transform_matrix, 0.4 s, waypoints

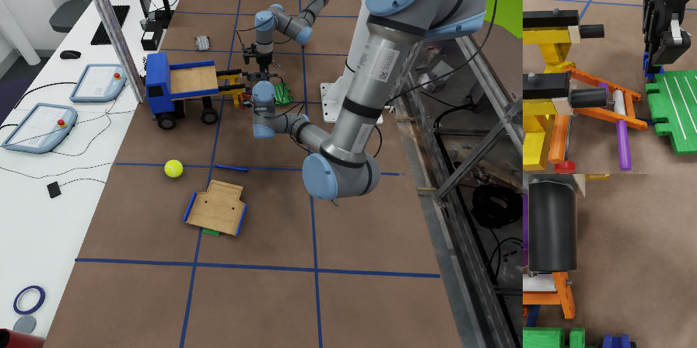R 409 -100 41, 0 0 -100, 22 -97 0, 24. L 431 103 78, 10 -63 -77, -99 -17 0, 33. Camera 379 1118 998, 2 -57 -82, -100 -3 0
right matrix: 0.975 0.224 -0.002 0.409 0.224 -0.975 0.001 -0.100 -0.002 -0.002 -1.000 0.041; gripper: 0.024
left matrix: 0.132 -0.986 0.104 0.431 -0.759 -0.168 -0.629 0.103 0.638 0.004 -0.770 0.078; gripper: 0.033

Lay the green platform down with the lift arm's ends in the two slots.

right matrix: 0.976 0.219 0.004 0.419 0.220 -0.976 -0.002 -0.098 0.003 0.002 -1.000 0.034; gripper: 0.000
left matrix: 0.128 -0.986 0.108 0.431 -0.757 -0.168 -0.632 0.103 0.641 0.000 -0.767 0.078
